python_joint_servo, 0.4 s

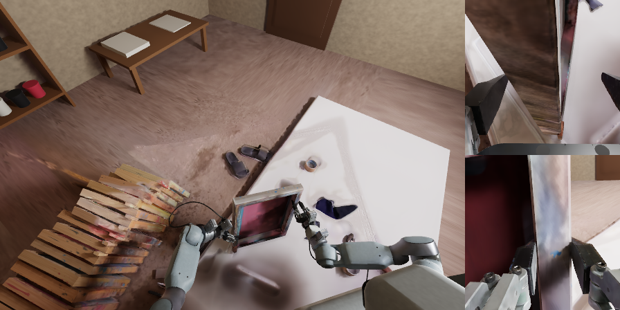R joints -31 42 -56 108 45 27 65, 520 -149 351, 99 4 -10, 2 -99 -11, 30. L joints 12 -30 47 -76 -43 1 53, 484 189 262, 14 -75 -65, -97 -24 7, 86. Camera 117 307 1444, 58 -15 -80, -25 -97 0
right.servo_j([-0.543, 0.730, -0.984, 1.885, 0.780, 0.468, 1.131])
right.gripper.move(0.030)
left.servo_j([0.215, -0.519, 0.813, -1.335, -0.752, 0.012, 0.918])
left.gripper.move(0.086)

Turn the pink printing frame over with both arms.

right.gripper.move(0.000)
left.servo_j([0.037, -0.704, 0.863, -1.085, -0.655, 0.029, 1.251])
